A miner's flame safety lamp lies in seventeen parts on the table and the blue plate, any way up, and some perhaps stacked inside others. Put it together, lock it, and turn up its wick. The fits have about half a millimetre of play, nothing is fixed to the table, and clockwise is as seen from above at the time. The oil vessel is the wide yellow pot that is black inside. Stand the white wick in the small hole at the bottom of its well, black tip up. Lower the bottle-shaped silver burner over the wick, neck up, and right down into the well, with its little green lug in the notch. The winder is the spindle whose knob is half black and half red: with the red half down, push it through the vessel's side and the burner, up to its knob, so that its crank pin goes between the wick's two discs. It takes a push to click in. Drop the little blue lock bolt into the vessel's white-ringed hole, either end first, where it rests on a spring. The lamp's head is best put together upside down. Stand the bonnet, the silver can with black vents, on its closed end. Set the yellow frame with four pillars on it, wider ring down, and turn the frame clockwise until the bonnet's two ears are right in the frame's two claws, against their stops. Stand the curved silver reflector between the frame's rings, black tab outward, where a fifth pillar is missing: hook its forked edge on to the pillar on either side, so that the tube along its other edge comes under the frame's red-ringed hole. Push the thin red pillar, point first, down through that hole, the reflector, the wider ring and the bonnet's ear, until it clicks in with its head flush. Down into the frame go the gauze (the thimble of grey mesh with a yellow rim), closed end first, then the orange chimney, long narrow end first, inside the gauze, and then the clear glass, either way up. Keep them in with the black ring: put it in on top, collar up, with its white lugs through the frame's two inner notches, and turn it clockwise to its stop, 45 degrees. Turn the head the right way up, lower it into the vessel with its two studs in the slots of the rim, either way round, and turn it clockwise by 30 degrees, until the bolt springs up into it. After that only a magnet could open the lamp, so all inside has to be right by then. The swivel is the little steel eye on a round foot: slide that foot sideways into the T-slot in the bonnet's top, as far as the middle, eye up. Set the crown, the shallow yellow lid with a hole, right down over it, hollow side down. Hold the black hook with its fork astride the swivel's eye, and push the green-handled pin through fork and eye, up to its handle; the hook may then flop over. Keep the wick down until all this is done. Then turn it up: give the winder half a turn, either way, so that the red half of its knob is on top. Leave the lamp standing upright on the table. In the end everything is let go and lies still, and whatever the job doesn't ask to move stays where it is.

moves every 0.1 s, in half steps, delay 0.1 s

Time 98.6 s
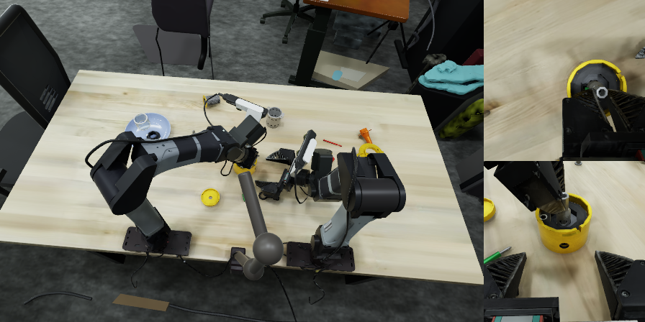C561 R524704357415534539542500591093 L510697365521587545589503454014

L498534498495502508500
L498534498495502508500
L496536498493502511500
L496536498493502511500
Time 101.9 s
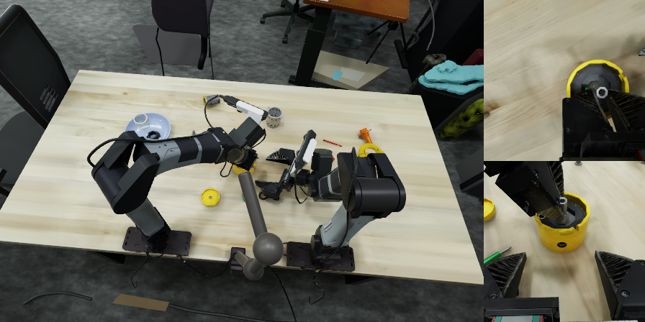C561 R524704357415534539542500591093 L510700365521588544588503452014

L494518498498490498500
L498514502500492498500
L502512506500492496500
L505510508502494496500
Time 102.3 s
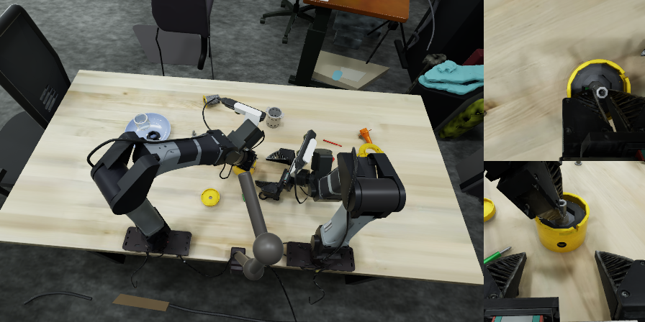C561 R524704357415534539542500591093 L510700365521587545589502454014

L504510506500494498500
L502506504
L502506504
L502506504
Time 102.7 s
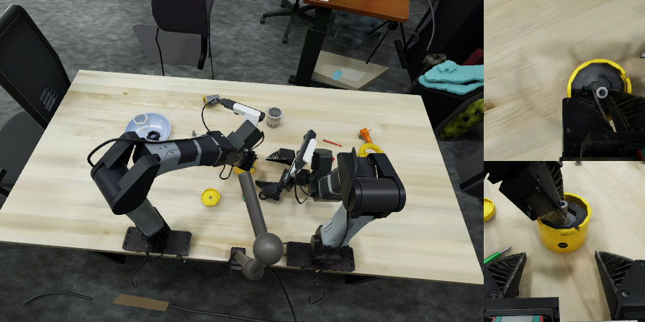C561 R524704357415534539542500591093 L510701365522586545589501455014

L502506504
L502506504
L502504504
L502504504
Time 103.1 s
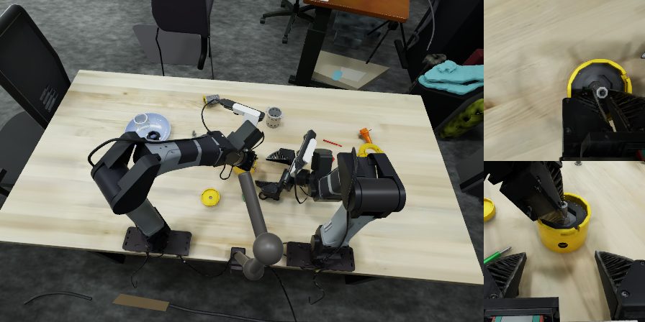C561 R524704357415534539542500591093 L510701365522586545590500456014

L502504504
L502504504500500502524
L502504504500500502524
L502498504502500500514
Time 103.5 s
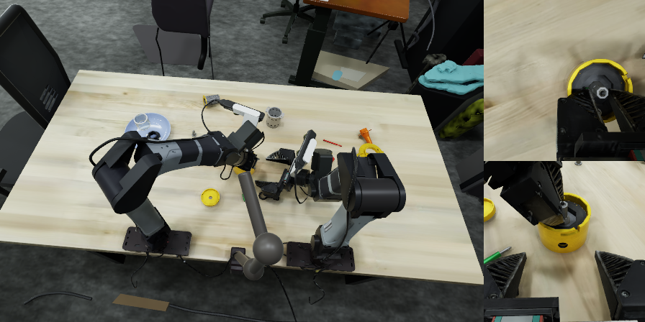C561 R524704357415534539542500591093 L510702365521587545590500457030

L504490504
L504490504
L502492502
L502492502
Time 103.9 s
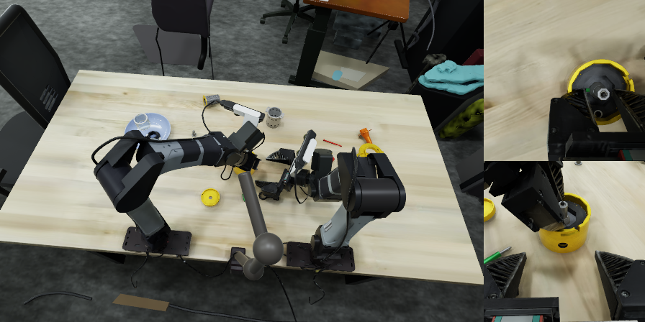C561 R524704357415534539542500591093 L510702366521587545590501457037

L502492502
L502492502
L502492502
L502492502
L502492502
L502492502
L502494502
L502494502
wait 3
R504486504504500502500 L518474501502504494500
R506474506508500501500 L536450499505506488500
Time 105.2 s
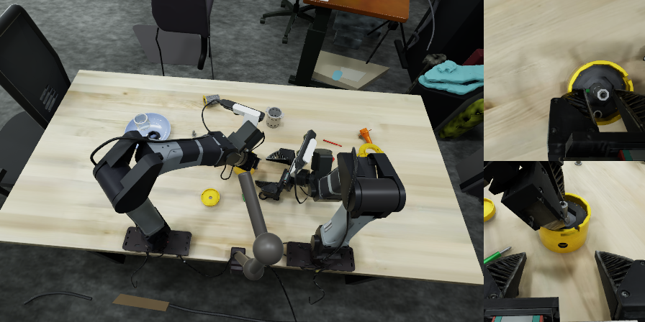C561 R524704357415534539542500591093 L510702366521586546590500457037

R534466503508510501500 L532444496505506488500
R562462501508520501500 L519454485501506492500
R582466496508528501500 L504472478496506496500
R583470488504528500500 L496462472496504500500
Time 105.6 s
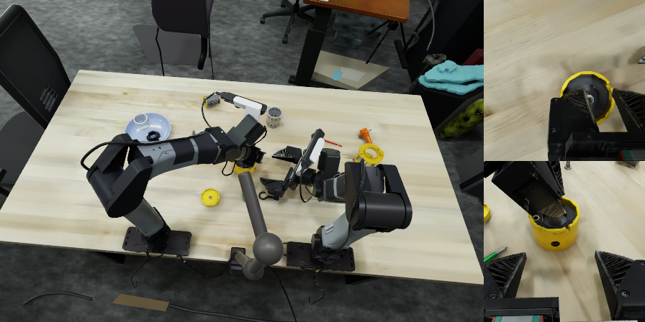C561 R530700357418533546549498587093 L513693367527583550590497456037

R583472486504528500500 L490446471
R579468488508526499500 L492430473500502498500
R576464492510524497500 L516452479498504496500
R574462497510522495500 L540482477490506499500
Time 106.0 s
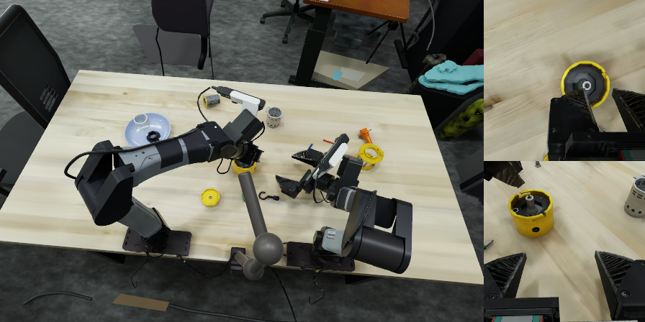C561 R544696355427534560564500577093 L511683363527583549589497455037

R577452504516522493500 L552510474482510501500
R563452511518516493500 L544526477482508503500
R567454507516518493500 L557532480480510501495
R574460500512522495500 L573530485480512497495
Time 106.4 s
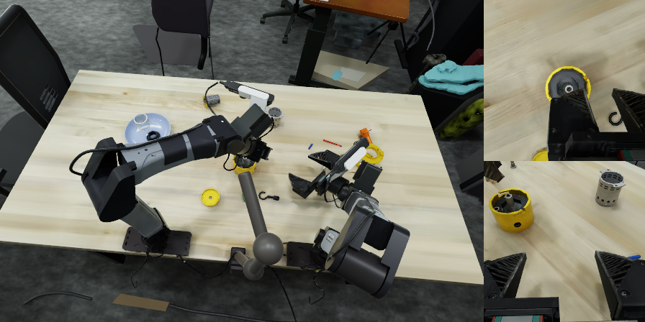C561 R556691354437533570573498568093 L518680362530584546588494453036

R586460498512526493500 L591530487480516495495
R562464501512516493500 L569532485482514497500
R562480499510516493500 L569530483482514497500
R570496497506520498500 L575528484482514495500
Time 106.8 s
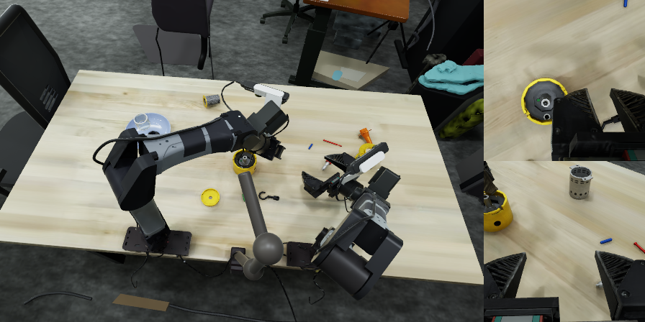C561 R567688353447533578582497557093 L529681362535585539585489449031

R586508494502526502500 L589530485480514495500
R560502498502518500500 L563536481480512499500
R560500498504518498500 L563538479480512499500
R572502495506520496500 L569534481480514499500
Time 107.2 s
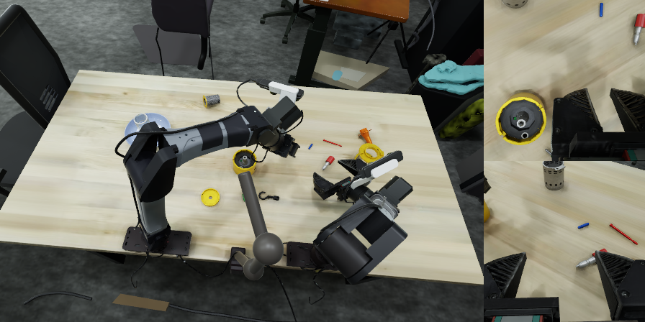C561 R577691352457534584589499546093 L541681363540585533582482445031

R590508493506526498500 L587534484480516495500
R564502497506518496500 L563538479482514499500
R558510494502520500500 L562540477480514499500
R565522487498526502500 L571538479480514499500
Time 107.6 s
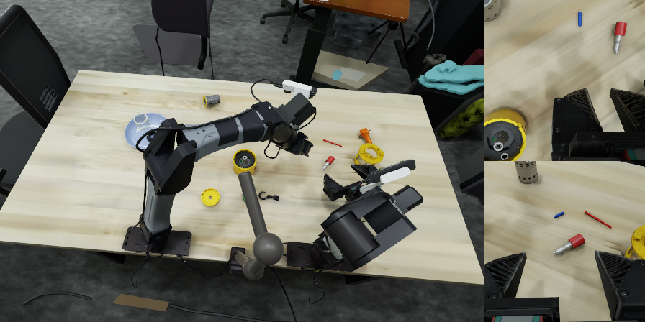C561 R588693351469533589594497534093 L552682364545585527579477443031

R569538479495530510500 L585536482480516497500
R571542479493532513500 L585542478478518498500
R573542483493534513500 L585544478478518498500
R569536485495532512500 L577542478480518497500
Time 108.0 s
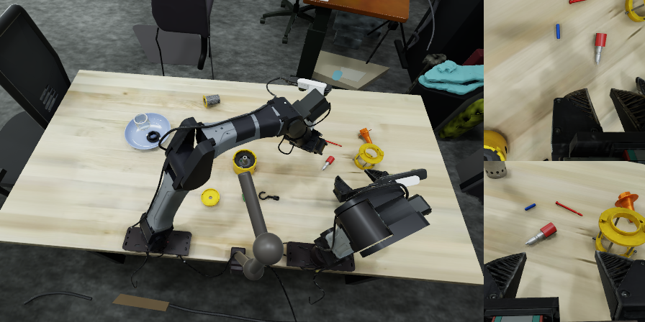C561 R601697349483533593598493521093 L564682365549585520575471440031

R539530487493522517500 L562564477480514501500
R515524489493514519500 L548580474480512505500
R503514492495508512500 L536590475481510509500
R503512492497506510500 L526584476481508509500
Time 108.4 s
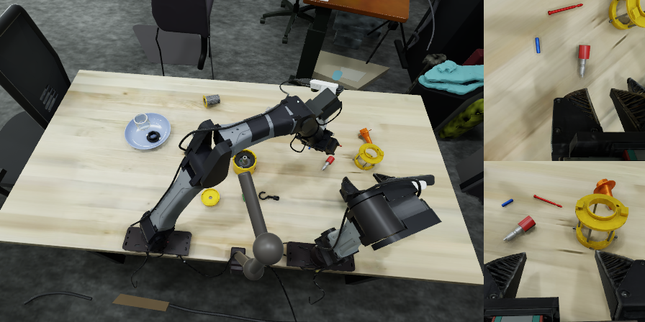C561 R607699348490534594599496512093 L574686365552584514571466438031

R503510492497506508500 L521572482486506507500
R503510492496506506500 L515562487490504505500
R502508494498504506500 L513560489492502505500
R498508496 L513560491492502505500
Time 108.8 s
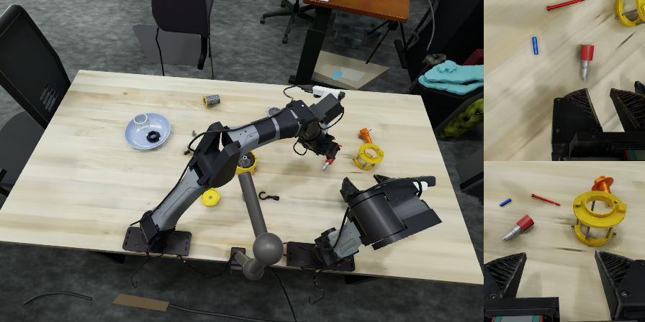C561 R608700348491534594599498510093 L577691365551585511571466439031

R498504498 L509566489492502507500
L509566489492502507500
L509562489492502507500
L507564489493502509500
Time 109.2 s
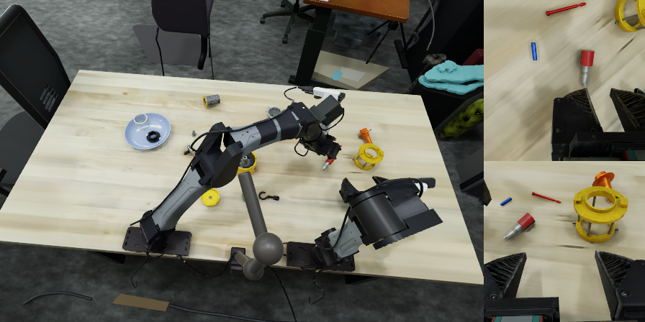C561 R607701347491535593600501509093 L578693366552585512571465439031

L507562489493502509500
L505554490494502506500
L505546488494502506500
L503542488494502506500
